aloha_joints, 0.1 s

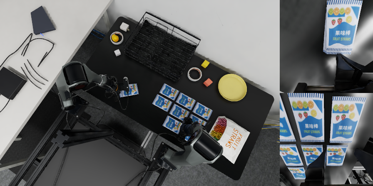R joints -11 105 -22 14 14 65, 173 -320 34, -2 8 -100, -100 1 2, 84. L joints -39 112 -32 -1 9 11, 191 139 18, 5 -6 -100, -79 -61 0, 0. Camera 54 -104 1081, 18 11 -98, 48 -88 0
[-0.683, 1.948, -0.559, -0.020, 0.154, 0.186, 0.00, -0.185, 1.836, -0.380, 0.245, 0.252, 1.137, 0.84]

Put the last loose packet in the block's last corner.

[-0.682, 1.959, -0.564, -0.016, 0.149, 0.187, 0.00, 0.007, 1.757, -0.433, 0.172, 0.374, 1.336, 0.84]
